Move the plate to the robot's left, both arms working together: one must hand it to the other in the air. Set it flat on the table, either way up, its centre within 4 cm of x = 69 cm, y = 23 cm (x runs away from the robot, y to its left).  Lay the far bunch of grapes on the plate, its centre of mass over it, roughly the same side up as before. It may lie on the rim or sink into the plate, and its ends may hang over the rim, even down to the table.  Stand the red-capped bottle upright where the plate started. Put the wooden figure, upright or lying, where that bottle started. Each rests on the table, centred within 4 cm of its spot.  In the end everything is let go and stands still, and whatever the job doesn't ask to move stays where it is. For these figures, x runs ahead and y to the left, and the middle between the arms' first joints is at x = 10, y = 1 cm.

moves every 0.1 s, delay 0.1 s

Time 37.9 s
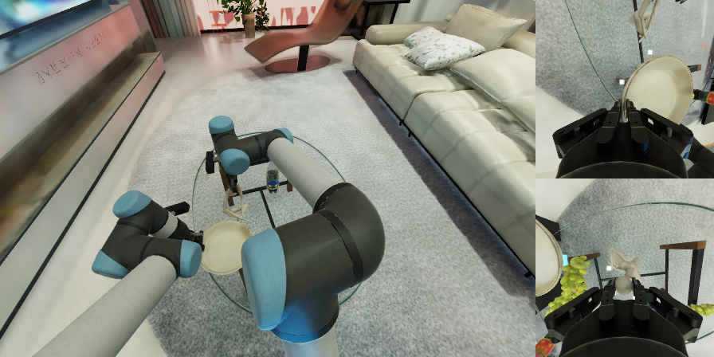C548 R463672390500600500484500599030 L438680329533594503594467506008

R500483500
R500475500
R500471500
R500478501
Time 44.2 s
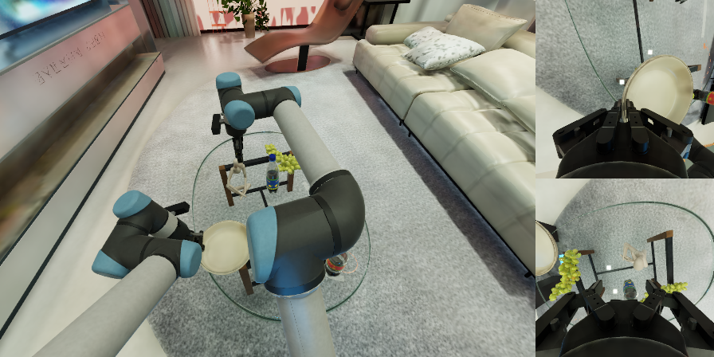C548 R470648413501600500491500600085 L438680329533594503594467506008

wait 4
R502504506501502501500
R507515523502509505500
R515530546504518509500
R524545567506527513500
R535555581507534516500
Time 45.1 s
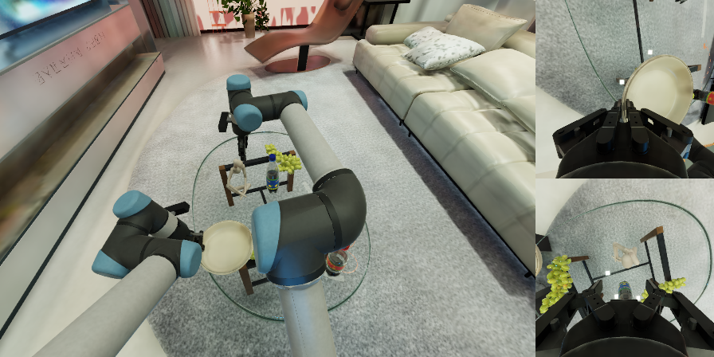C548 R474654423493600505506496600085 L438680329533594503594467506008

R545561587507537520500
R555563586506538522500
R560561579506536522500
R562557567504533521500
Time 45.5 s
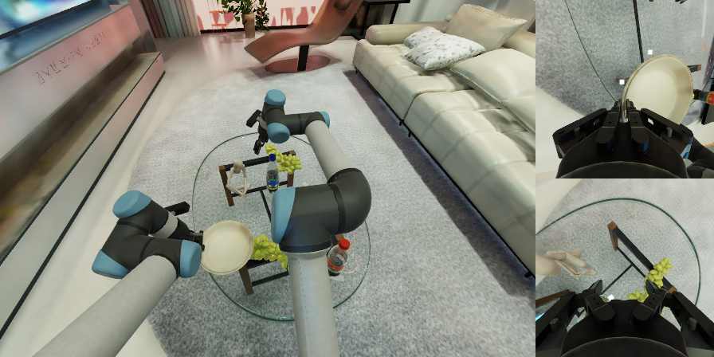C548 R489671451477595520546493589085 L438680329533594503594467506008

R558550553503527518500
R547540538502521515500
R530527522502513509500
R513515509500506504500
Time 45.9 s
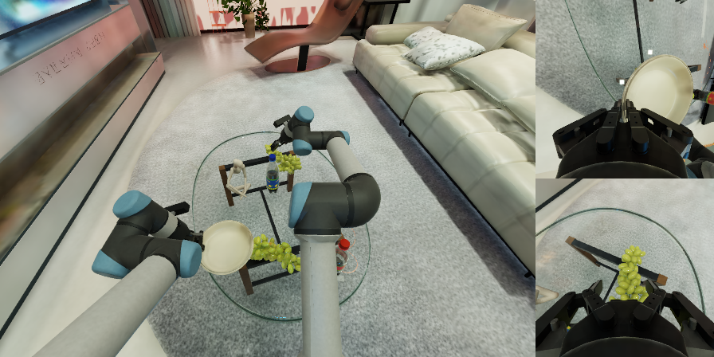C548 R510688473465586536575503566085 L438680329533594503594467506008

R503509501
R500507500
R500507499
R499506500
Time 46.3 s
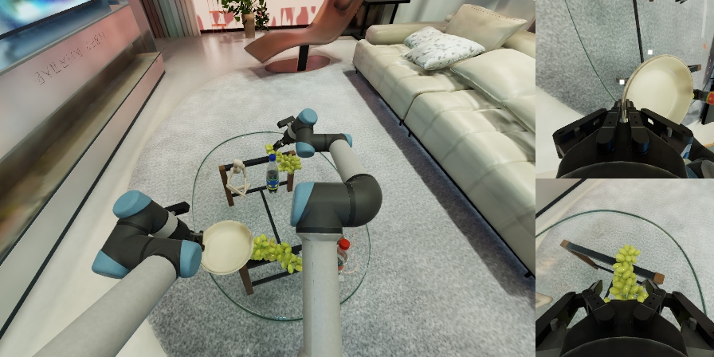C548 R513690475464585539578505562085 L438680329533594503594467506008

R499506499
R500504500
R500503499
hold
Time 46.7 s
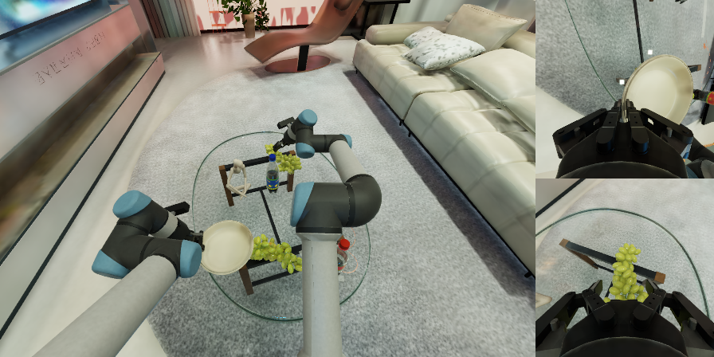C548 R513691475464585538579506562085 L438680329533594503594467506008

hold
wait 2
L498499506
L492498524
L482499548
